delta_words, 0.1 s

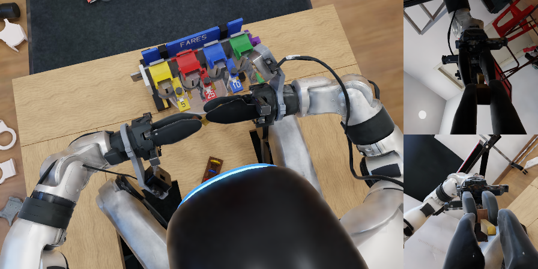R 18 471 142, -99 1 -16, -9 79 60, 20. L -13 477 128, 95 -4 30, -17 76 63, 12. Camera 942, 0 97 22, 100 0 0

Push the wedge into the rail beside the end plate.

R right 7 tipaway 0 open 1 L right 1 up 2 tipright 1 close 12
